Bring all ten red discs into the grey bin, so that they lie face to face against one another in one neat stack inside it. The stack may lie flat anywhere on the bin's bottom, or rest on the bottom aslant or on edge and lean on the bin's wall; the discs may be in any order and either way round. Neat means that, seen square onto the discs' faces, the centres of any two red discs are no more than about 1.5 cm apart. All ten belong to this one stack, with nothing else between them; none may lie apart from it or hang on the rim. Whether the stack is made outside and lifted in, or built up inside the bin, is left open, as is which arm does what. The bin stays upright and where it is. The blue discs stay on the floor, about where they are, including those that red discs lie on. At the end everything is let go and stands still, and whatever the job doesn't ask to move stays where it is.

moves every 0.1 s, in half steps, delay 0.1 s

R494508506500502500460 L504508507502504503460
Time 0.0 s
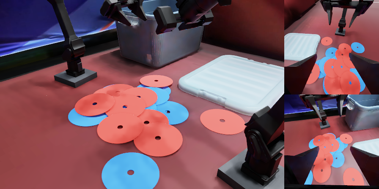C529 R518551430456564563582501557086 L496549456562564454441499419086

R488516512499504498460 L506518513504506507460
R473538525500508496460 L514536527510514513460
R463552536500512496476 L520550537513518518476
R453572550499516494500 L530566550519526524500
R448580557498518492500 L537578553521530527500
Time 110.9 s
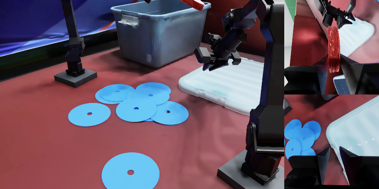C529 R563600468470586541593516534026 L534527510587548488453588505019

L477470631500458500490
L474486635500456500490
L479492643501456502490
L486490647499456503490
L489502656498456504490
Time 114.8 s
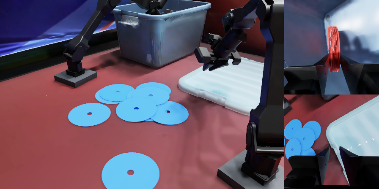C529 R563600468470586541593516534026 L540599614551572546446569452019

L500508500
L500506500
L498510501
L500512500
L500500500
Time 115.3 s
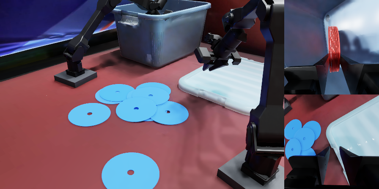C529 R563600468470586541593516534026 L541600615552572547447570452019

L500500500
hold
hold
hold
L496506498500500500509
L495508496
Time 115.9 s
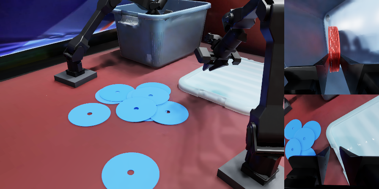C529 R563600468470586541593516534026 L541600615552572547447570452019

L488518488498500504500
L481524484494500506500
L473530479492500507509
L473534474492500507500
L472540473492500510500
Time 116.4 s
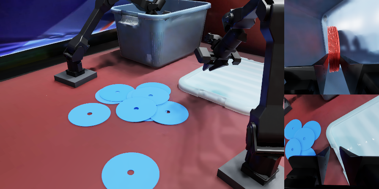C529 R563600468470586541593516534026 L537602612551573546446569451023

L472542477490500511509
L478540478492500510500
L479542480490500511500
L483542484492500510517
L488540488494500509516
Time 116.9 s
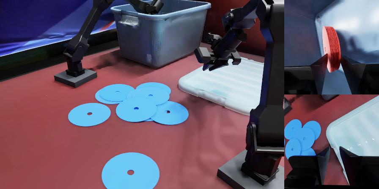C529 R563600468470586541593516534026 L533606608548576543443565449031

L494542494490500511520
L502526503490500511509
L506518506490500511518
L505520504488500512509
L504518502492500510513
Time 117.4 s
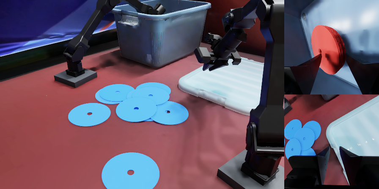C529 R563600468470586541593516534026 L532615607539585535437553444065

L502514503494500506505
L501510502
L500504500
hold
hold
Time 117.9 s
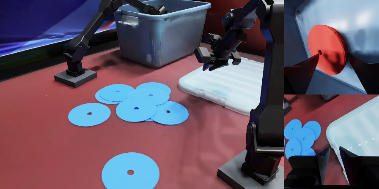C529 R563600468470586541593516534026 L532617607536587533435549442074

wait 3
L495502496
L492504491
L486502488
L485502486
L488484488
L489476490
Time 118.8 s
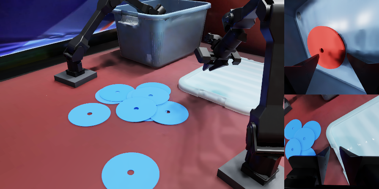C529 R563600468470586541593516534026 L530616605537587533435549442074

L487444489502498499500
L484418489505498497500
L482398485506500494500
L482388485506500491500
L482382485508500490500
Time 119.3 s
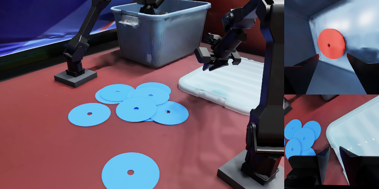C529 R563600468470586541593516534026 L527598602540584536437554443074

L482378485510500489500
L482384485509500492500
L482388485509500492500
L485404486508500493500
L488422488505500492500
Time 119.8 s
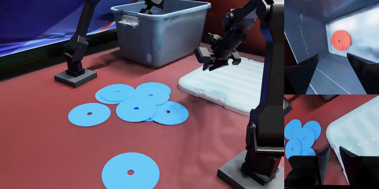C529 R563600468470586541593516534026 L524568600547577542443563448074

L491454494
L495480496
L497498499
hold
L498506501
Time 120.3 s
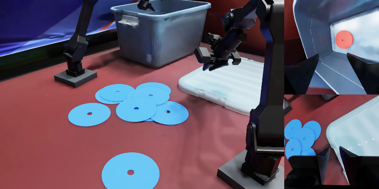C529 R563600468470586541593516534026 L523558599549575544444566450074

L499504498
L499504498
hold
hold
hold
hold
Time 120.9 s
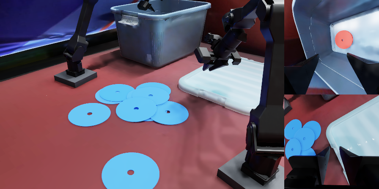C529 R563600468470586541593516534026 L523559599549575544444566449074

hold
hold
hold
hold
hold
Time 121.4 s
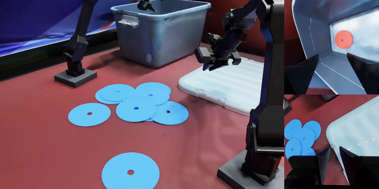C529 R563600468470586541593516534026 L523559599549575544444566449074

hold
hold
hold
hold
hold
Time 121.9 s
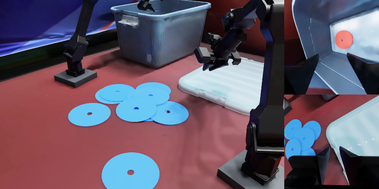C529 R563600468470586541593516534026 L523559599549575544444566449074

done
